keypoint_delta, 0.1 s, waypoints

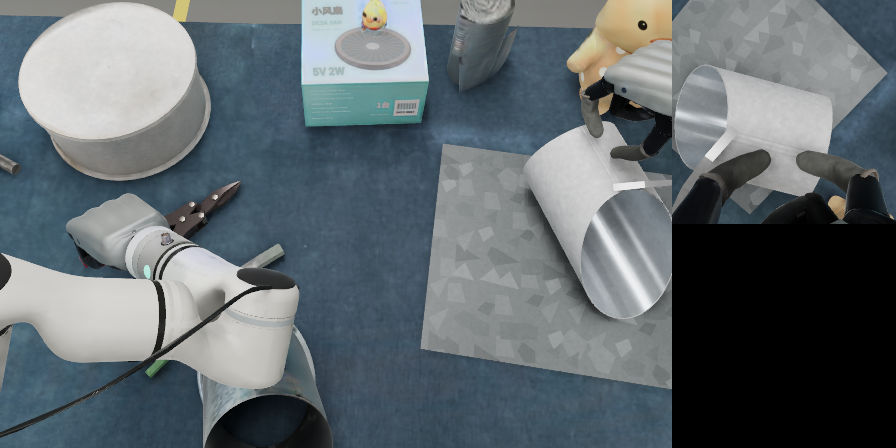R 304 608 385, -17 98 -12, -55 0 83, 20, tips 11 99 112, 1 121 140, -13 87 93, -29 86 83, -46 85 74. L -226 718 283, 4 100 -6, -71 7 70, 27, tips -14 99 118, 1 127 143, 11 88 85, 26 89 73, 44 91 67. Camera 751, 0 91 42, 100 0 0

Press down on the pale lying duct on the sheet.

R500501500497499504502499497 L499506500498502506507500493t500501499i500499500
